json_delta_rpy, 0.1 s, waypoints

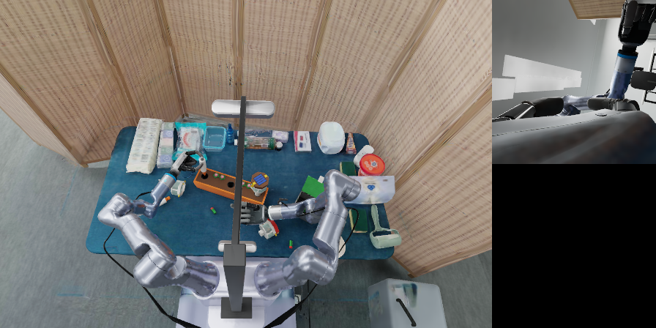R 288 20 230, 31 82 48, 17 45 -87, 28, tips -11 100 117, -23 130 134, -28 82 85, -45 82 78, -63 85 73. L 501 170 209, 10 -99 3, 99 10 2, 26, tips -5 93 119, 14 121 147, 16 84 79, 34 89 74, 51 88 66. Camera -188 -7 1331, 52 -1 -85, 2 -100 3

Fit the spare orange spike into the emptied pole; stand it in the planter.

{"right": {"position": {"x": -0.5, "y": 0.1, "z": -0.2}, "rotation": {"roll": -0.2, "pitch": 0.2, "yaw": 0.3}, "grip": 0.30, "thumb": {"thumb_x": 0.2, "thumb_y": 0.4, "thumb_z": -0.7}, "index": {"index_x": 0.0, "index_y": -0.9, "index_z": -0.2}}, "left": {"position": {"x": -1.2, "y": 1.9, "z": -28.1}, "rotation": {"roll": 0.7, "pitch": 0.6, "yaw": 0.3}, "grip": 0.00, "thumb": {"thumb_x": 0.6, "thumb_y": -0.4, "thumb_z": 0.8}}}
